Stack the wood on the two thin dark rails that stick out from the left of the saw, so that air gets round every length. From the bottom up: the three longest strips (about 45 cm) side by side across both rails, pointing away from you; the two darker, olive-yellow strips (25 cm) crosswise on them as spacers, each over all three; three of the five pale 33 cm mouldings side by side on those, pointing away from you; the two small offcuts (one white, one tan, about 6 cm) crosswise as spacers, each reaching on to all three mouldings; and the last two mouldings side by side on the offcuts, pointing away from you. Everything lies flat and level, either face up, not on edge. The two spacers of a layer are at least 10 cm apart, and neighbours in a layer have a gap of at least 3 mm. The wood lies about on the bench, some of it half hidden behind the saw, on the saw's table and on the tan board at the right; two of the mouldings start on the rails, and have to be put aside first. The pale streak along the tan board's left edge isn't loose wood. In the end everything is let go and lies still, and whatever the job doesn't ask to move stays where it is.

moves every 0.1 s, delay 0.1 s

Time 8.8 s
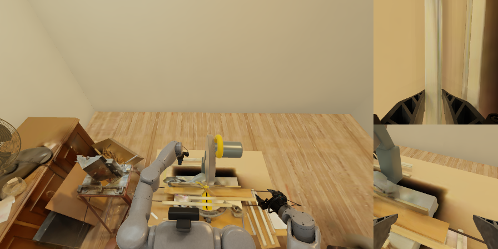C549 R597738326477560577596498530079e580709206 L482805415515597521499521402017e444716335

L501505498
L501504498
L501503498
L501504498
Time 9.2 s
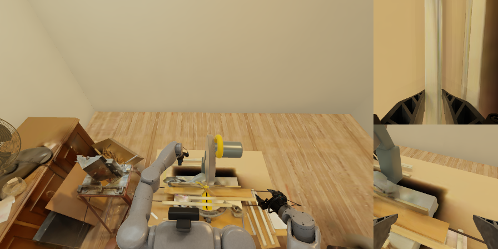C549 R597738326477560577596498530079e580709206 L482807415515597521499521402017e444717335

L500505498
L500505499
L501504499
L501504499
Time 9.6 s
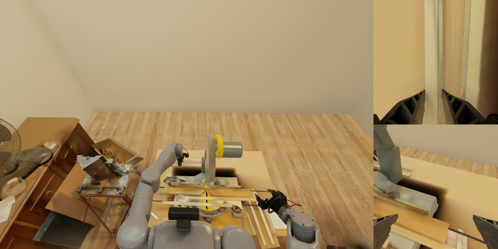C549 R597738326477560577596498530079e580709206 L482808414515597521499521402017e444718335

L500504499
L500504499
L501504499
L501504499
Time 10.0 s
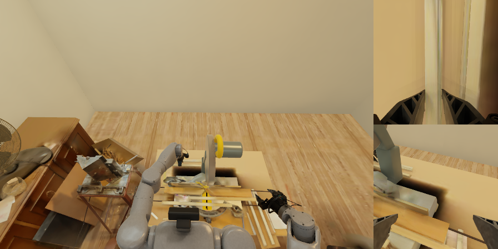C549 R597738326477560577596498530079e580709206 L481809414515597521499521402017e445718334

L501502499
hold
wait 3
L500501500500500500514
L500501500500500500509
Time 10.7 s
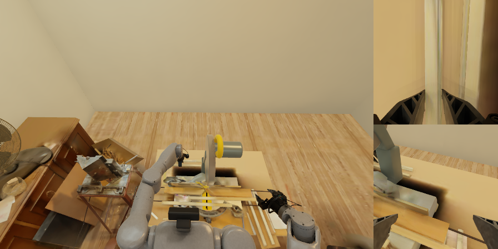C549 R597738326477560577596498530079e580709206 L482810414515597521499521402017e446719334

L500501500500500500506
hold
hold
hold
